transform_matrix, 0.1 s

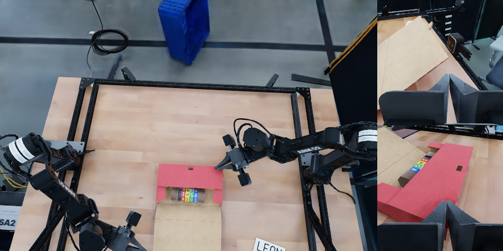R -1 -99 68, -31 83 -46, 93 36 1, 0. L -284 142 76, -32 -85 -42, -94 35 0, 0. Camera -224 7 992, 38 1 -92, 5 -100 1
right matrix: -0.173 0.934 -0.312 -0.001 0.428 0.357 0.830 -0.099 0.887 0.010 -0.462 0.068; gripper: 0.000
left matrix: -0.148 -0.935 -0.322 -0.284 -0.395 0.354 -0.848 0.142 0.907 0.001 -0.422 0.076; gripper: 0.000

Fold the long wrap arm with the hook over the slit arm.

right matrix: -0.176 0.937 -0.301 -0.001 0.468 0.349 0.812 -0.100 0.866 0.002 -0.500 0.064
left matrix: -0.162 -0.919 -0.360 -0.295 -0.376 0.394 -0.838 0.141 0.912 0.000 -0.410 0.051
